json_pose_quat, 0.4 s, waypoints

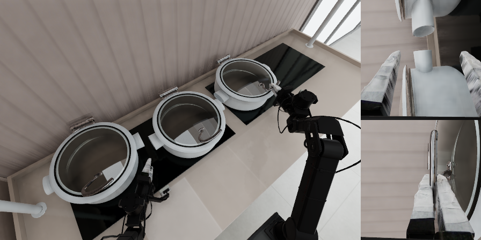R 471 -697 168, 94 -33 -9, -9 1 -100, 8. L 482 -11 85, 73 -66 -15, -12 10 -99, 70. Camera 239 2 768, 45 -30 -84, -55 -83 0
{"right": {"position": [0.471, -0.697, 0.168], "rotation": [0.387, -0.431, 0.597, -0.554], "gripper": 0.008}, "left": {"position": [0.482, -0.011, 0.085], "rotation": [0.263, -0.309, 0.693, -0.596], "gripper": 0.070}}

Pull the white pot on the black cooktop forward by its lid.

{"right": {"position": [0.436, -0.702, 0.165], "rotation": [0.379, -0.430, 0.608, -0.550], "gripper": 0.000}}
